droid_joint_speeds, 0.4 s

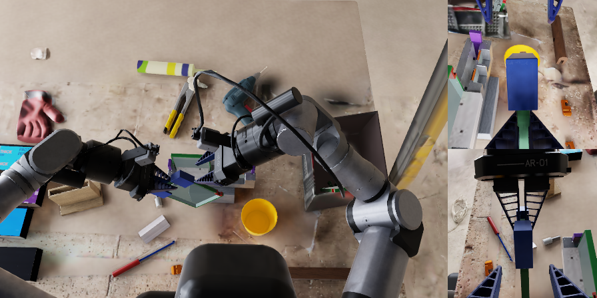R joints -80 -44 34 -93 -108 79 -113, 366 62 356, -11 77 -62, 99 2 -15, 46. L joints -92 89 -90 -99 -19 -59 -11, 353 126 293, -6 -83 -56, -99 -3 16, 10. Camera 55 -18 1173, 41 2 -91, 2 -100 -1

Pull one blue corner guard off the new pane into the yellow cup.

[0.06, 0.12, 0.07, -0.02, 0.10, -0.12, 0.00, 0.55, 0.00, 0.00, 0.01, 0.00, 0.00, 0.00, 0.00, 1.00]
